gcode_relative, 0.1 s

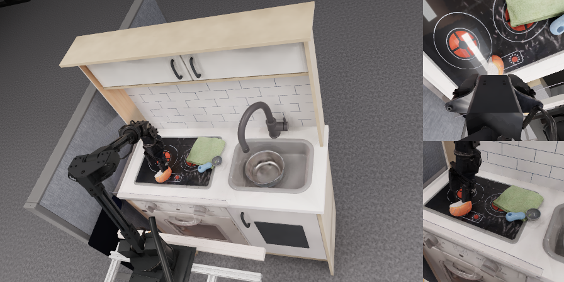R 275 91 68, -21 10 -97, -43 -90 0, 48. Camera -183 -507 896, 51 41 -76, 25 -91 -32

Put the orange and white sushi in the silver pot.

G91 G1 X-0.7 Y0.2 Z-1.5 A0.0 B0.0 C0.0 S48.4
